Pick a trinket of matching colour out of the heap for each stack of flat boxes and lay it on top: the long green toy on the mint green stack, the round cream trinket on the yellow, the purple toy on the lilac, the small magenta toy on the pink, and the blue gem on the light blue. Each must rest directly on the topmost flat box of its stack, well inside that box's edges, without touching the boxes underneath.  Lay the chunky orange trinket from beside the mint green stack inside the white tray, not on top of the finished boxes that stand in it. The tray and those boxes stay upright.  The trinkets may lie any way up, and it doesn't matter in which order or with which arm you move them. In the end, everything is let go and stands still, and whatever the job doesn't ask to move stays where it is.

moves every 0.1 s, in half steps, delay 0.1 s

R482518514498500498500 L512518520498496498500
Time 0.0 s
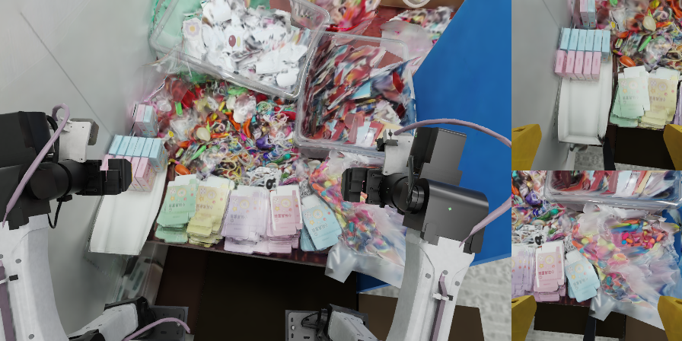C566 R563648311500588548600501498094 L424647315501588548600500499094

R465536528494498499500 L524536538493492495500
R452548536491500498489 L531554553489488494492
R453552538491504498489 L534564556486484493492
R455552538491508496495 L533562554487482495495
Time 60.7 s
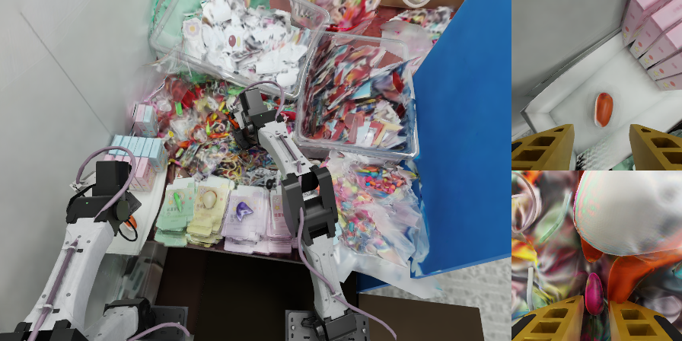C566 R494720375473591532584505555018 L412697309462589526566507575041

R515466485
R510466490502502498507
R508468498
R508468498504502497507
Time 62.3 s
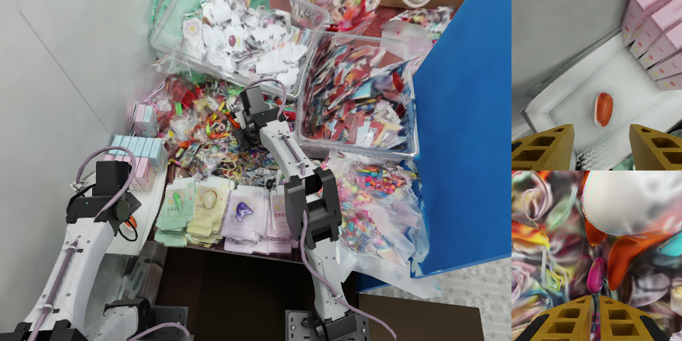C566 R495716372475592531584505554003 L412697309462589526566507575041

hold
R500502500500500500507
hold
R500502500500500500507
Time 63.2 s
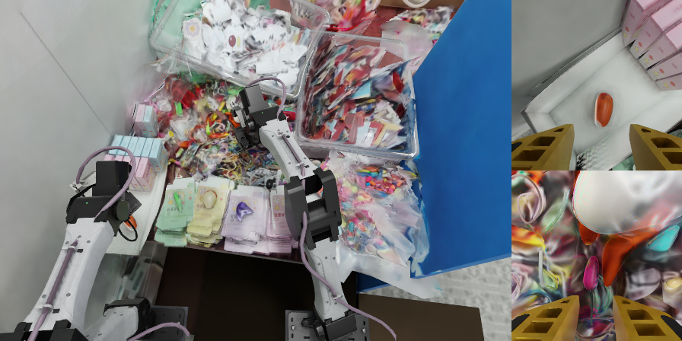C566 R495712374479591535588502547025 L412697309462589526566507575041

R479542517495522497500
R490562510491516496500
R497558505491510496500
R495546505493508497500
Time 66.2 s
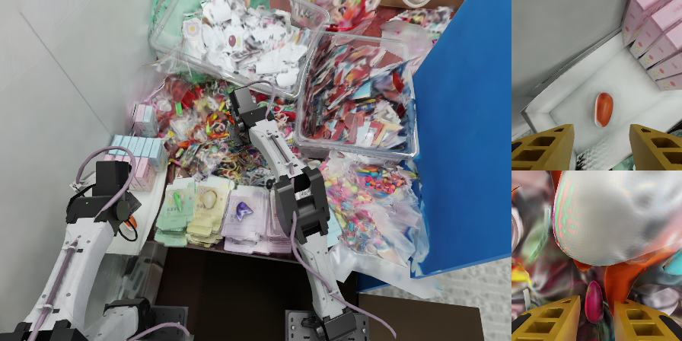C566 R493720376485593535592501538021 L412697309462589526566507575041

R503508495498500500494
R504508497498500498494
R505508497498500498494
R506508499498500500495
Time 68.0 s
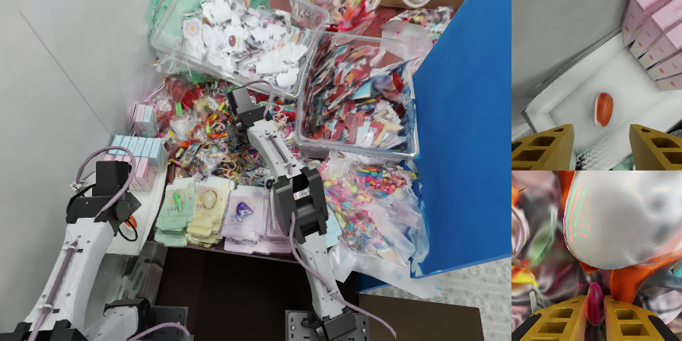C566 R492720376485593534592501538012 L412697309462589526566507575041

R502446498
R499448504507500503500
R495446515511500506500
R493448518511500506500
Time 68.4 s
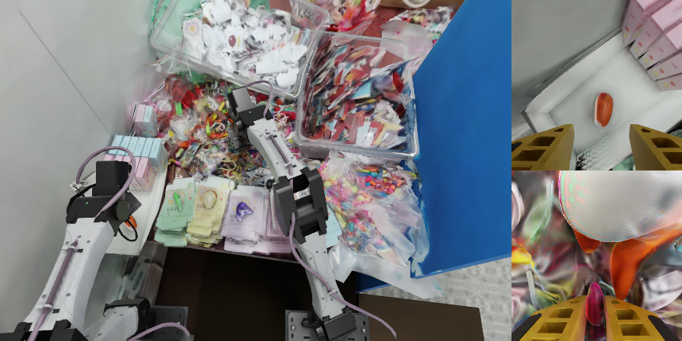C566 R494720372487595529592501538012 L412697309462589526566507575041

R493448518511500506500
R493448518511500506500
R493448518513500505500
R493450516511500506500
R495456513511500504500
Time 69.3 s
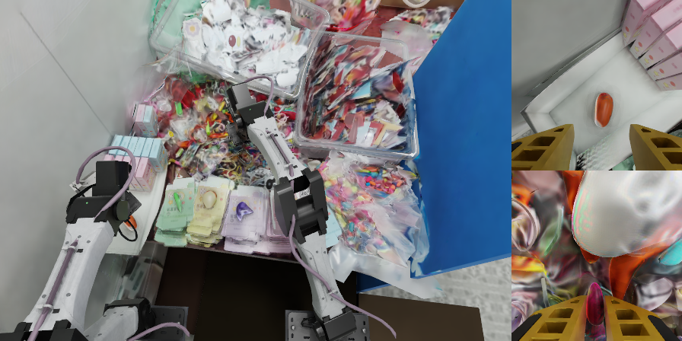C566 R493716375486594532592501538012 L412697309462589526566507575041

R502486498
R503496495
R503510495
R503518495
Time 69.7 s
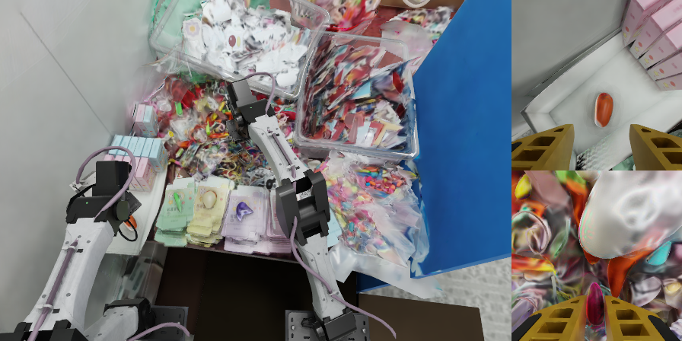C566 R493712375485593535592501538012 L412697309462589526566507575041

R503516495
R502512498
R502508498
R500506500
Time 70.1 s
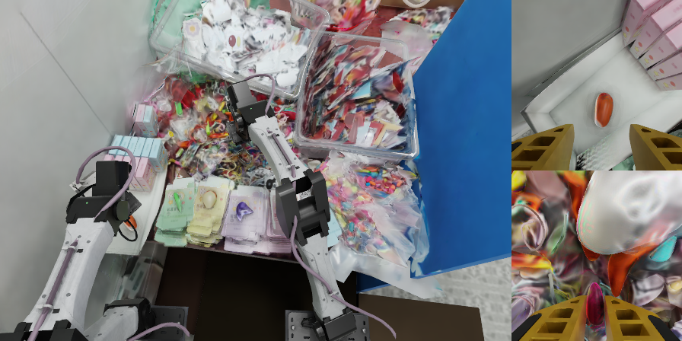C566 R493713374485593534592501538012 L412697309462589526566507575041

R500506500
R500504500
R500504500
R500504500
R500504500
R506494491
R512482479
R524466456498500500500
R530438447502502502500
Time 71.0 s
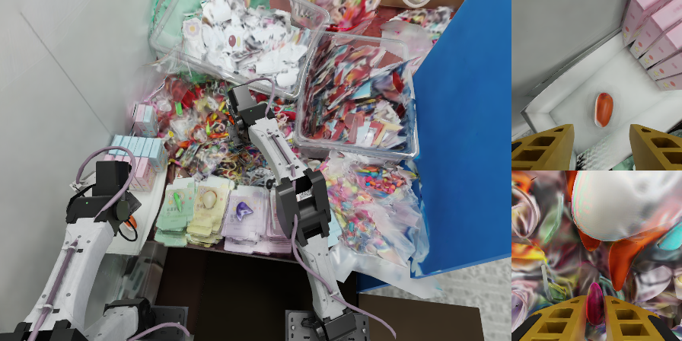C566 R495716370487595529592501538012 L412697309462589526566507575041

R525430460505500503500
R526444456505500505500
R533470442
R545488428
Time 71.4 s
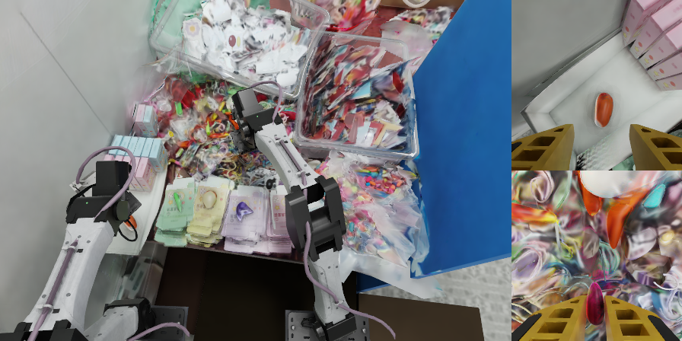C566 R498709361485594531592502538012 L412697309462589526566507575041

R549488427498502500500
R549484431
R550482433500500502500
R548484433
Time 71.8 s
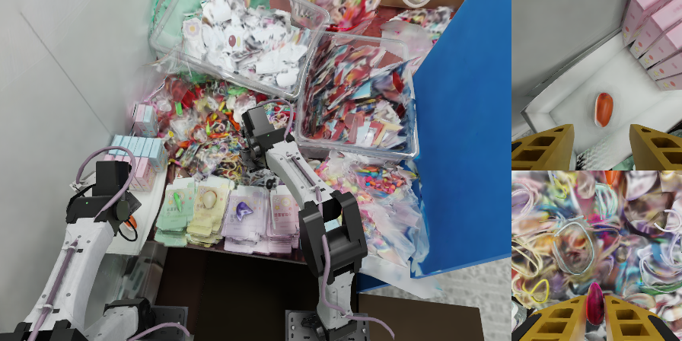C566 R504709349486595529593502538012 L412697309462589526566507575041

R550488433500500502500
R547490431
R547492431498500500500
R547492431
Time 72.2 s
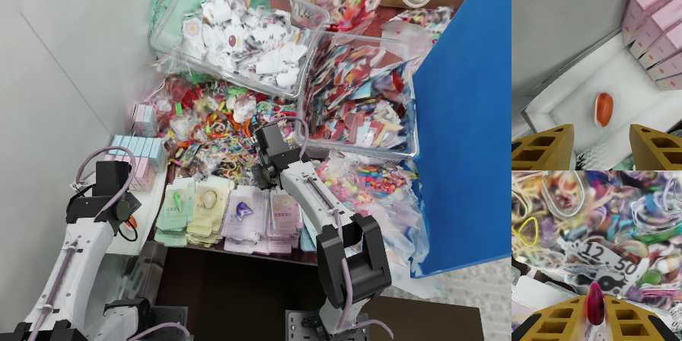C566 R513708335486595528593503537012 L412697309462589526566507575041

R545494432
R543498432498500502500
R541502439
R535504450
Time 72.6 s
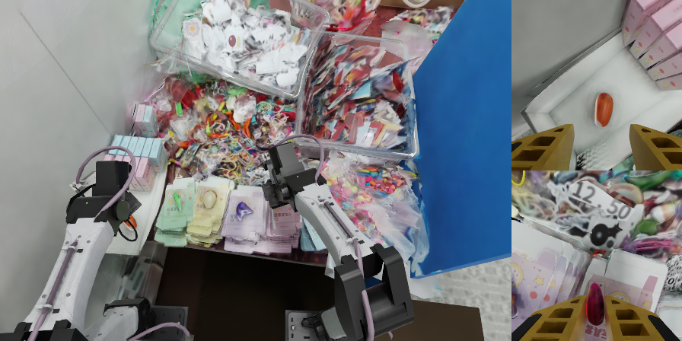C566 R519707324485595527593504537012 L412697309462589526566507575041

R524504467
R516512480
R514520487
R513524485498498500500
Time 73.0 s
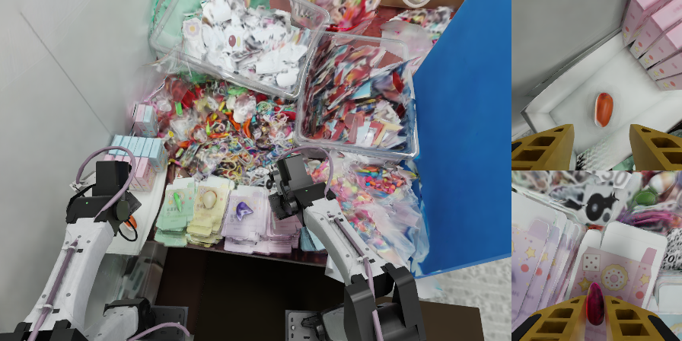C566 R522709319485595527593504537012 L412697309462589526566507575041

R512520487
R509514494
R507514496
R507516496
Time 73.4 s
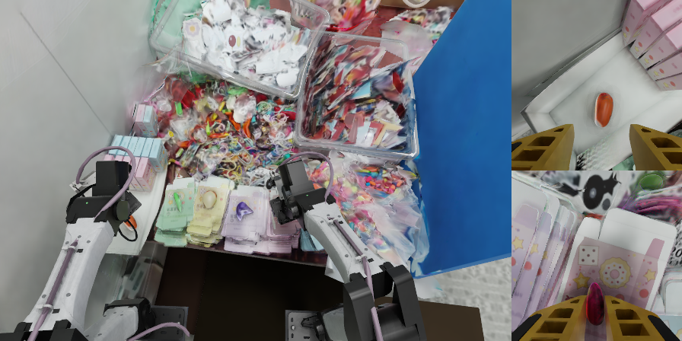C566 R523713317484595526593505537012 L412697309462589526566507575041

R507514496
R507514496
R508516498
R508514498
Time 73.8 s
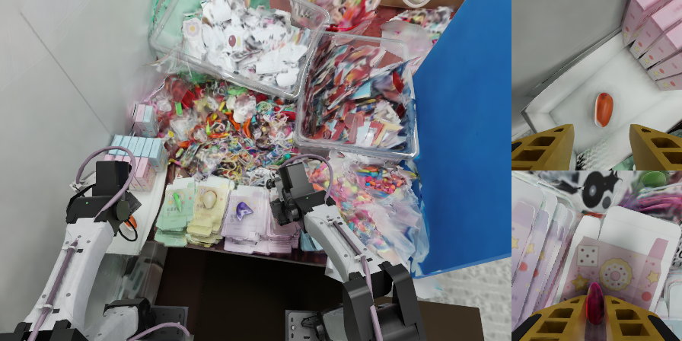C566 R523714317484595527593505538012 L412697309462589526566507575041

R507512496
R507510496
R507510496
R507510496
R505510497
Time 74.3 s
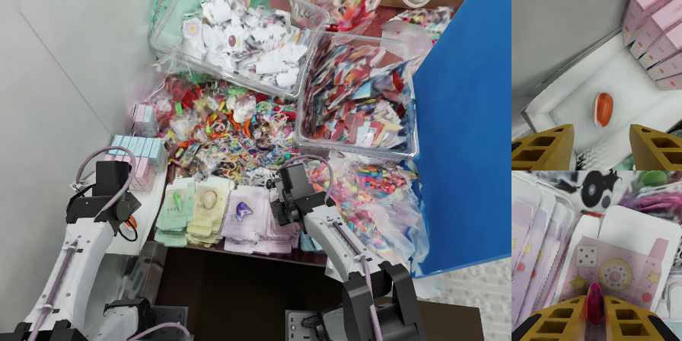C566 R524715317484595527593505538012 L412697309462589526566507575041

R504508497
R502506500
R502506500
R502504500
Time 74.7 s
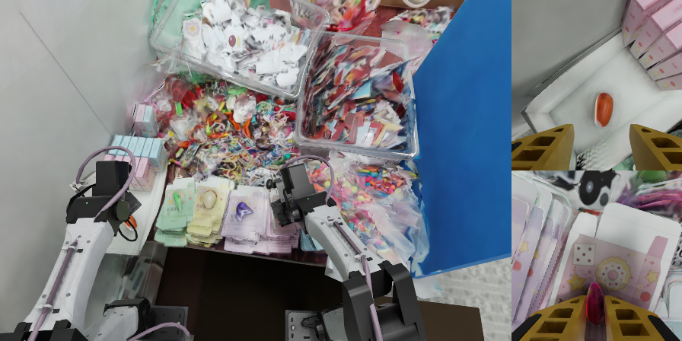C566 R524715316484595527593505538012 L412697309462589526566507575041

hold
hold
hold
R500500500500500500515
R500500500500500500515
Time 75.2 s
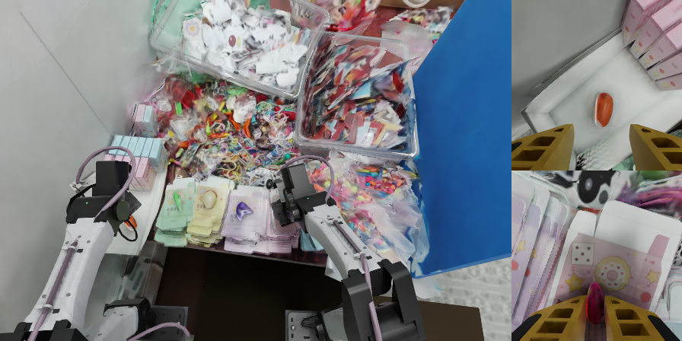C566 R524716316484595526592505538018 L412697309462589526566507575041

R500500500500500500508
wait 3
R500494500
R500488498
R502476498
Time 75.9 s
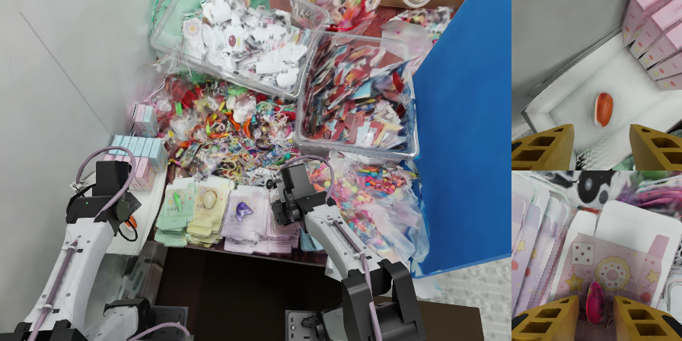C566 R524716316484595526592505538026 L412697309462589526566507575041

R500462500
R498436509
R495412517509502502500
R491390528515502503500
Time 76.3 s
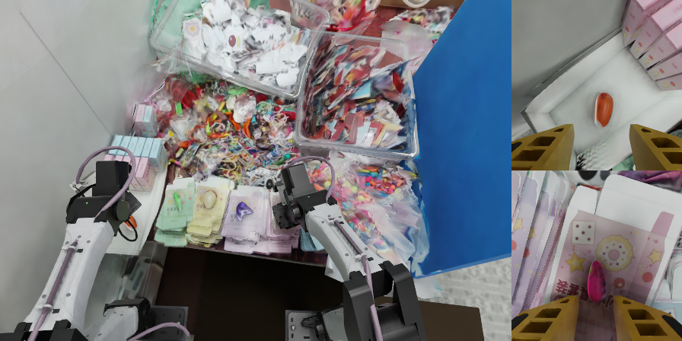C566 R525714313486597519593506537026 L412697309462589526566507575041

R490382531515500505500
R491410526515500505500
R492440522515500505500
R496464513511502504500
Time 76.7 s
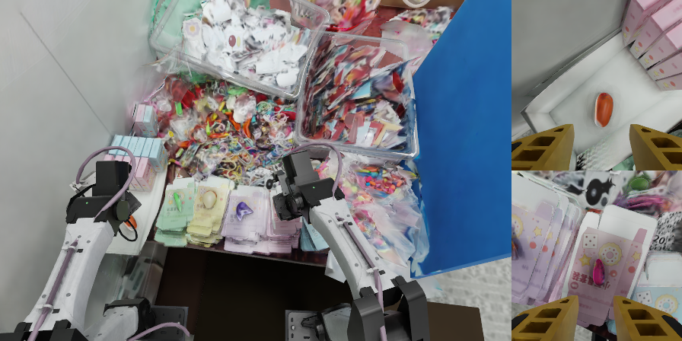C566 R525702315486597522593505538026 L412697309462589526566507575041

R496468509509502502500
R496468509509502502500
R496468511509500502500
R496472511509500502500
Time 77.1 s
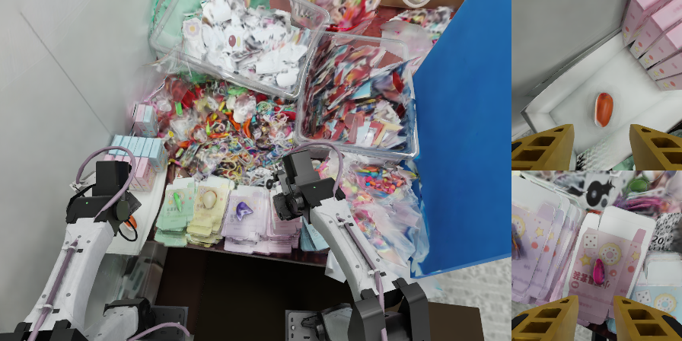C566 R524700316485596523592505538026 L412697309462589526566507575041

R497480507506500501500
R498492502
hold
hold
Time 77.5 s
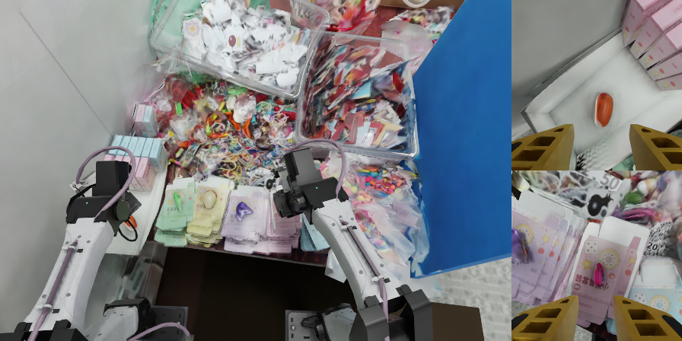C566 R524698316484595526592505538026 L412697309462589526566507575041

hold
hold
hold
hold
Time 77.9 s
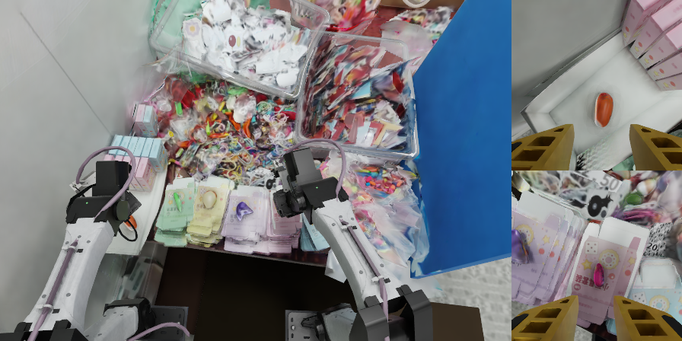C566 R524698317484595526592505538026 L412697309462589526566507575041

hold
hold
hold
hold
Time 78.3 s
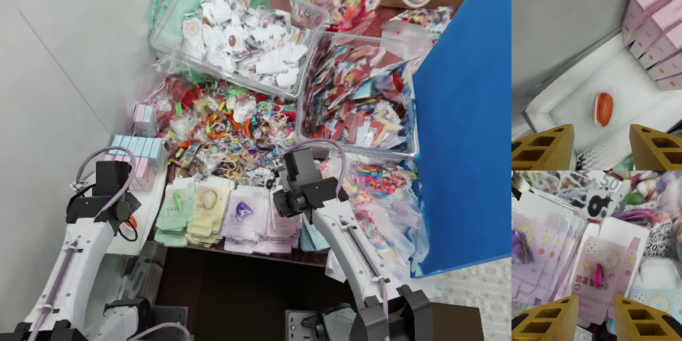C566 R524698317484595526592505538026 L412697309462589526566507575041

hold
hold
hold
hold
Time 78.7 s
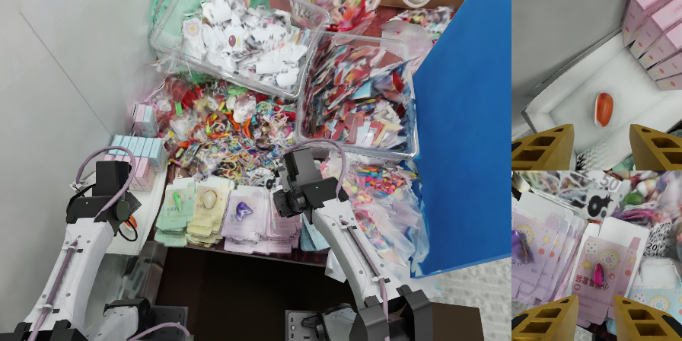C566 R524698317484595526593505538026 L412697309462589526566507575041

done
